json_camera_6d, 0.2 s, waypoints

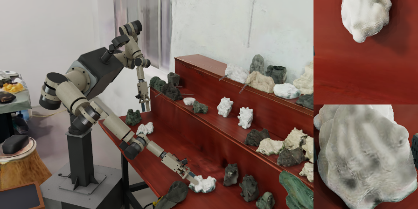R 182 345 1473, 79 59 -16, -19 -2 -98, 68. L -67 43 2045, 15 99 -3, -35 8 93, 75. Camera 861, 0 -94 -34
{"right": {"position": [0.182, 0.345, 1.473], "rotation": [0.579, -0.809, -0.097, -0.190, -0.019, -0.982], "gripper": 0.068}, "left": {"position": [-0.067, 0.043, 2.045], "rotation": [-0.924, 0.128, -0.361, -0.353, 0.077, 0.932], "gripper": 0.075}}

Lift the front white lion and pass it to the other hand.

{"right": {"position": [0.180, 0.343, 1.478], "rotation": [0.575, -0.813, -0.089, -0.178, -0.018, -0.984], "gripper": 0.027}, "left": {"position": [-0.067, 0.043, 2.045], "rotation": [-0.924, 0.128, -0.361, -0.354, 0.077, 0.932], "gripper": 0.075}}
